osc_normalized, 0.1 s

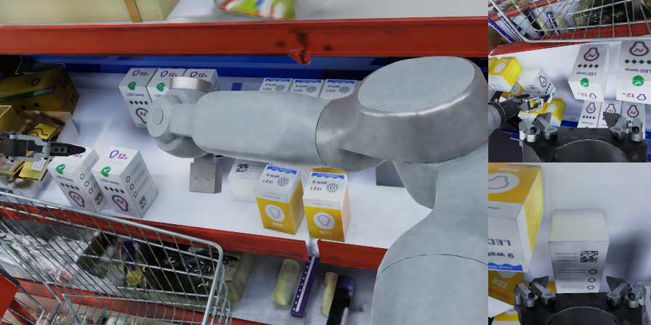R 684 59 56, 64 -7 -76, 11 99 0, 88. L 539 323 198, 60 -52 -62, 44 85 -29, 79. Camera -3 -188 705, 68 28 -68, 20 -96 -20

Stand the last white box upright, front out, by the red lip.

[0.016, -0.008, -0.025, -0.008, -0.007, 0.005, -0.56, 0.003, -0.045, 0.039, -0.037, 0.040, -0.033, -0.56]
